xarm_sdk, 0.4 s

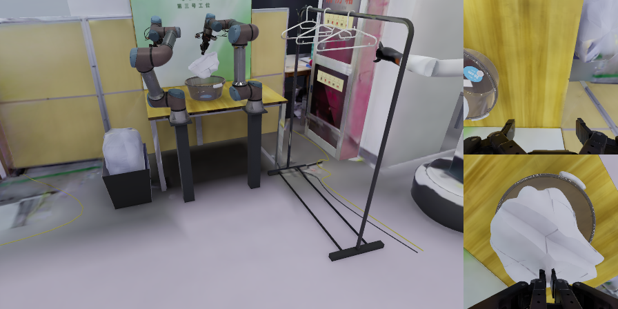R 498 -19 1136, 20 23 -95, -76 65 0, 9. L 379 360 1165, 46 -1 -89, 1 100 -1, 88. Camera -2193 572 1614, 84 -26 -47, -31 -95 -2
right.set_servo_cartesian([498.2, -19.3, 1135.6, 179.9, 17.9, -130.7])
right.set_gripper_position(92)
left.set_servo_cartesian([378.5, 360.1, 1165.2, -179.4, 27.6, -180.0])
left.set_gripper_position(849)

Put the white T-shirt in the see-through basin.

right.set_servo_cartesian([505.0, -17.2, 1021.1, 179.9, 17.9, -130.7])
right.set_gripper_position(1)
left.set_gripper_position(850)
